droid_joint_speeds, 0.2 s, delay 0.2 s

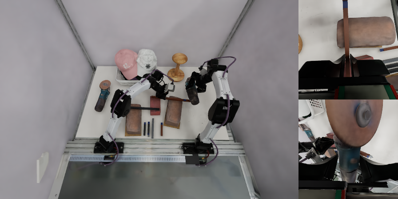R joints -8 104 101 -73 -28 9, 362 -265 198, 27 43 -86, -15 -87 -48, 70. L joints -39 132 116 -49 41 53, 354 -90 99, -15 -71 -68, -98 20 2, 14. Camera -178 15 964, 51 2 -86, 1 -100 -1

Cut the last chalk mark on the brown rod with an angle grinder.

[-0.01, 0.22, 0.35, -0.17, 0.14, -0.15, 0.66, 0.00, 0.01, 0.02, -0.01, 0.00, 0.00, 1.00]
